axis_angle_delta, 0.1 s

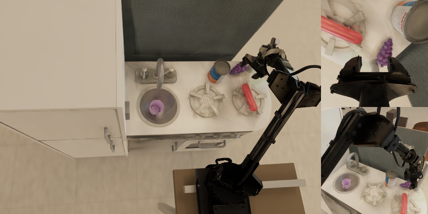R 391 -185 90, 12 -6 -99, 76 65 6, 49. Camera 3 250 850, 31 -12 -94, -5 -99 11

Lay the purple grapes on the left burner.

position: 3.0 1.0 -1.0; rotation: 0.09 -0.16 -0.98 15.7; gripper: 5.0
